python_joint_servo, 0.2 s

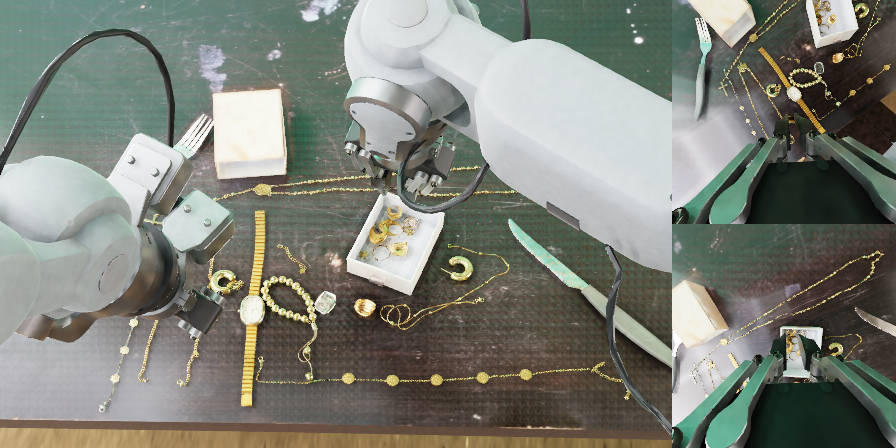R joints 16 76 -51 60 151 -14 80, 659 -47 48, 21 -4 -98, -48 -87 -7, 20. L joints -59 -62 121 -96 -121 25 0, 546 134 55, 26 -22 -94, -64 -77 0, 9. Camera 106 69 885, 53 -6 -85, -11 -99 0
right.servo_j([0.271, 1.321, -0.886, 1.041, 2.644, -0.247, 1.394])
right.gripper.move(0.020)
left.servo_j([-1.035, -1.088, 2.111, -1.680, -2.120, 0.430, 0.000])
left.gripper.move(0.009)

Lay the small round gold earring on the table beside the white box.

right.servo_j([0.263, 1.322, -0.890, 1.035, 2.636, -0.245, 1.382])
right.gripper.move(0.019)
left.gripper.move(0.002)
